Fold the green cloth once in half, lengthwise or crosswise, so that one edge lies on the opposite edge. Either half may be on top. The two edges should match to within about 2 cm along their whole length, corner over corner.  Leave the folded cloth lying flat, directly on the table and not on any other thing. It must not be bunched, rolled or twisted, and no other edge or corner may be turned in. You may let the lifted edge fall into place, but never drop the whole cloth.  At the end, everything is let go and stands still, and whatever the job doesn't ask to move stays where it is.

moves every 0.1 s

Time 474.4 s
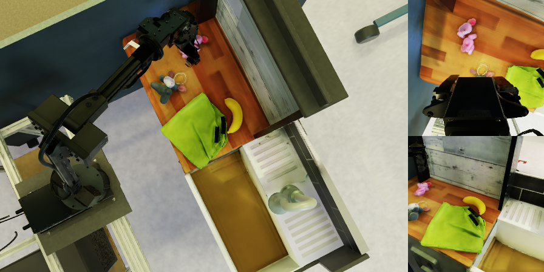C585 R491687311500600501428499569049

R498500483503513500500
R497501465506525500500
R497499454508531500500
R500498451508532499500
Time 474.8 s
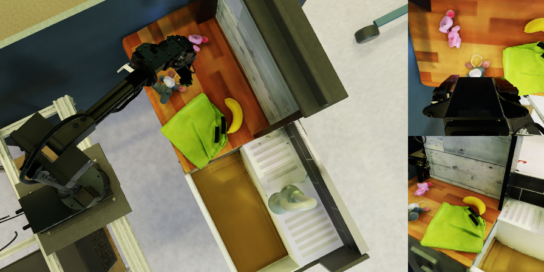C585 R489688300501600509455492589049

R499499452508532498500
R498502452508532499500
R498504453508532499500
R498506453507532499500
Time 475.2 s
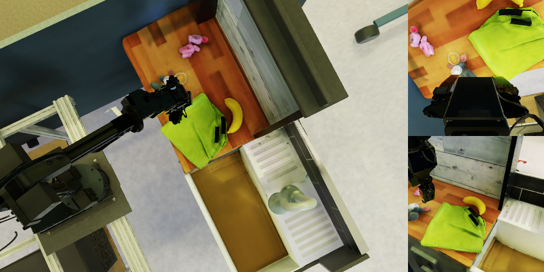C585 R488690283507598518498482598049

R498509453507532499500
R498512454508533499500
R498517455507533499500
R498521457507533499500
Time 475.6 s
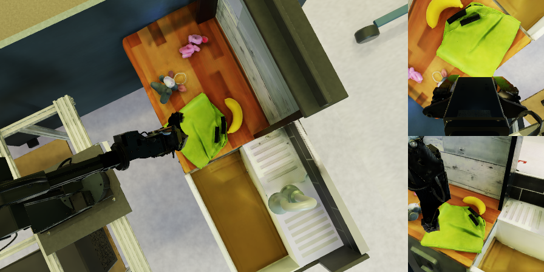C585 R487696267517596524541471587049

R497528462507533500500
R498533466507533501500
R497522478503519502500
R496511489499506503500
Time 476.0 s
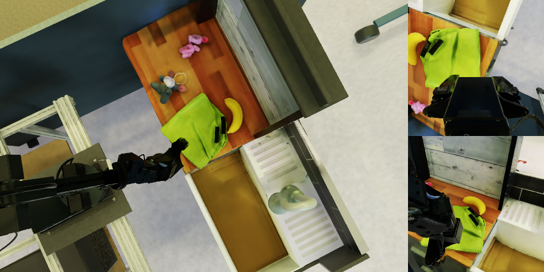C585 R487705257526593525568464564049

R499503497
R499502498
R498502498
R498502498
R499502498
hold
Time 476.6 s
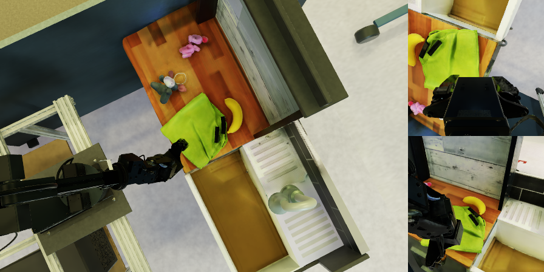C585 R487705257526593525568464564049

hold
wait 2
R499503500
R498506500
R498507500
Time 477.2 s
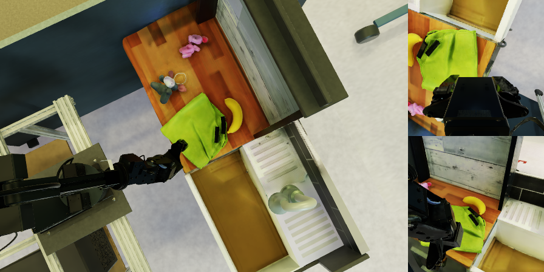C585 R487706257526593524567464565049

R499507501
R499507501
R499507501
R499507501
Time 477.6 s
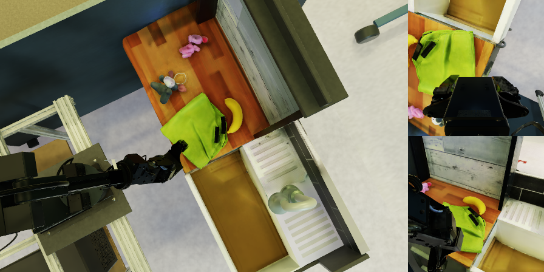C585 R487709256526593524567464565049

R499508501
R499507501
R499507500
R500508500
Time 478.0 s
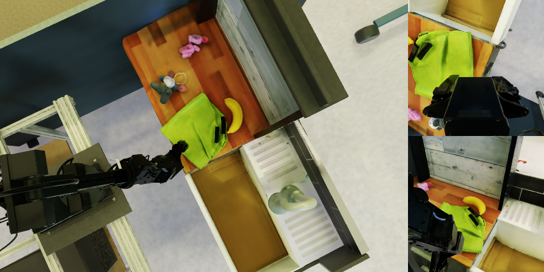C585 R487712256527593524567464565049

R499508500
R499507501
R499507501
R499507501
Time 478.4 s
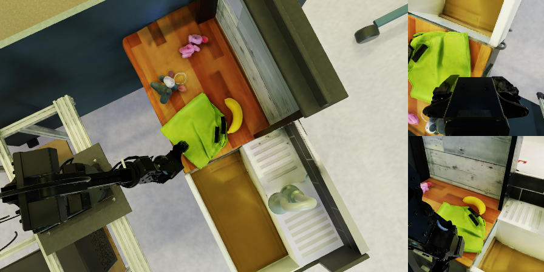C585 R487714256527593524567464565049

R499508501
R498508500
R498508500
R500500500500500500500
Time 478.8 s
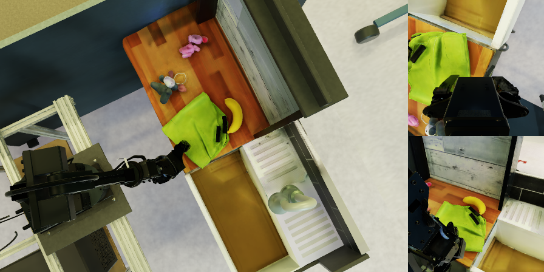C585 R488716257528593525567462564049

R500500500
R500500500
hold
R497499498500500501460
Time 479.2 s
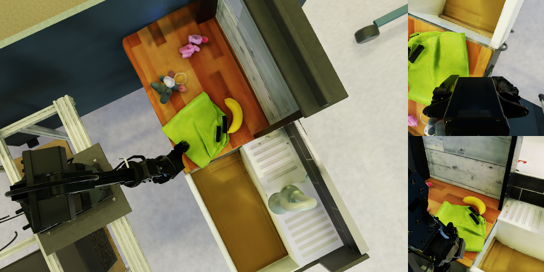C585 R488716257528593525567462564043

R494497497500500502460
R493496496500500501464
R493497496499499500481
R495498497499499500490
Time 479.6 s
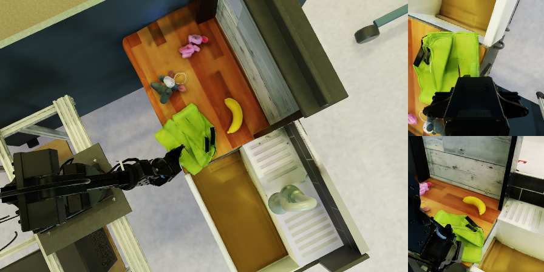C585 R486715255527593524567464564011

R495497498500499500490
R496499499500500501490
R498499499
hold
